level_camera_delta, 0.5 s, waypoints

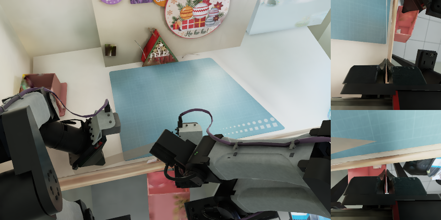R 68 745 250, -3 92 38, 100 0 8, 3. L -147 671 273, 67 74 7, 31 -18 -93, 2. Camera 706, 1 85 53, 100 -2 0

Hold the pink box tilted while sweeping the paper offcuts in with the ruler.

R500500500500500500497 L508487491498500496498
